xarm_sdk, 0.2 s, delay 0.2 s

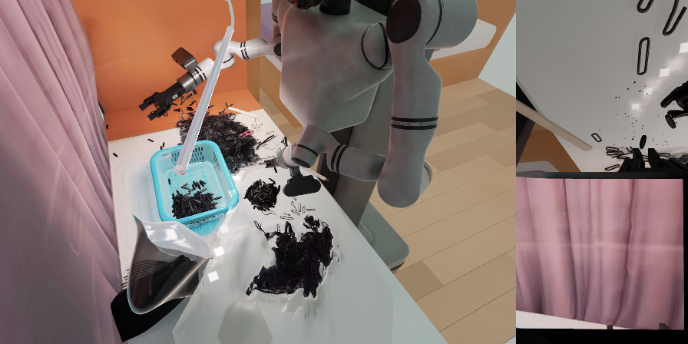R 417 -338 132, 92 23 -30, 24 -97 0, 62. L 91 -47 21, -10 -64 -76, 98 -17 1, 13. Camera 432 568 707, -29 -63 -72, -91 41 1
right.set_servo_cartesian([417.4, -337.8, 131.9, 179.9, -72.3, 14.2])
right.set_gripper_position(850)
left.set_servo_cartesian([90.8, -47.3, 20.9, 179.3, 40.2, 79.5])
left.set_gripper_position(174)

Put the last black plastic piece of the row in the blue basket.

left.set_servo_cartesian([91.4, -38.3, 12.9, 179.6, 40.0, 79.9])
left.set_gripper_position(167)
